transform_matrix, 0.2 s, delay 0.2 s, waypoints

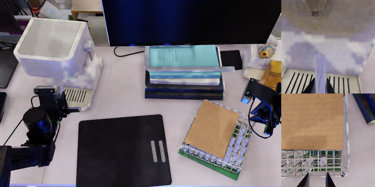R 384 -293 161, 17 41 -90, 91 -42 -2, 17. L 495 306 106, 97 -4 -23, -3 -100 5, 10. Camera 3 -1 866, 54 4 -84, 2 -100 -4
right matrix: 0.388 0.905 0.173 0.384 0.809 -0.425 0.407 -0.293 0.442 -0.018 -0.897 0.161; gripper: 0.017
left matrix: 0.227 -0.034 0.973 0.495 0.039 -0.998 -0.044 0.306 0.973 0.048 -0.226 0.106; gripper: 0.010

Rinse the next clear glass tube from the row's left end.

right matrix: 0.394 0.903 0.169 0.384 0.805 -0.428 0.410 -0.293 0.443 -0.026 -0.896 0.160; gripper: 0.018
left matrix: 0.022 -0.060 0.998 0.517 0.025 -0.998 -0.061 0.313 0.999 0.026 -0.021 0.116; gripper: 0.004
